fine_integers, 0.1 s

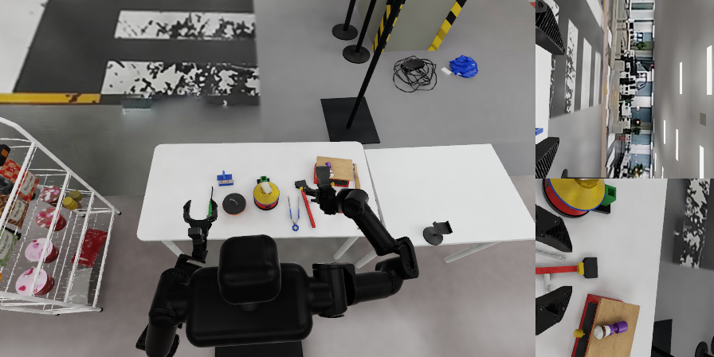R 491 -288 249, 68 7 -73, 10 -99 -1, 42. L 467 229 241, 99 4 12, 4 -100 -4, 84. Camera -103 -36 1395, 49 -3 -87, -5 -100 1
49109,-28813,24860,-28799,-1402,-11340,4164,46671,22873,24063,-20488,52,-23036,8420

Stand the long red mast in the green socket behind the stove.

50294,-28712,21924,-29309,-1663,-9866,4177,46671,22873,24063,-20488,52,-23036,8420
